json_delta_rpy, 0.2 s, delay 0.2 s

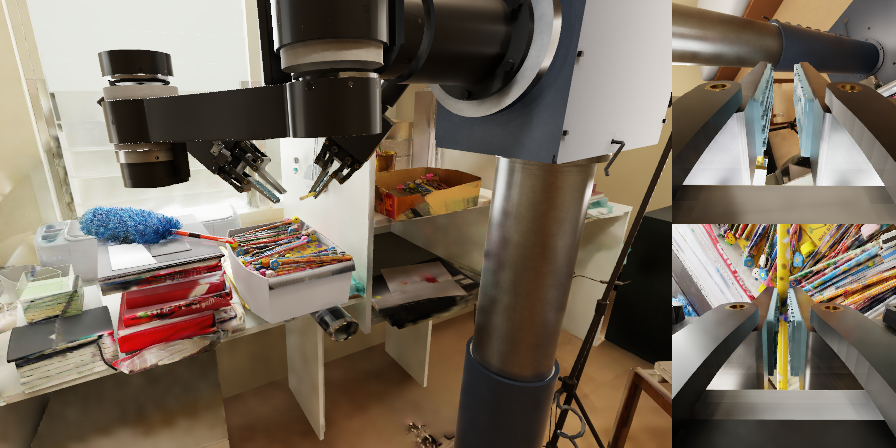R 374 181 320, 46 37 -81, -64 -49 -59, 5. L 352 290 335, -67 -46 -58, 37 48 -80, 12. Camera -302 599 517, 78 -54 -33, -57 -82 0

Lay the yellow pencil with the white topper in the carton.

{"right": {"position": {"x": -1.6, "y": -3.9, "z": -0.8}, "rotation": {"roll": -0.4, "pitch": 0.4, "yaw": 0.4}, "grip": 0.02}, "left": {"position": {"x": -0.4, "y": 0.5, "z": -0.1}, "rotation": {"roll": -0.2, "pitch": 0.2, "yaw": 0.1}}}
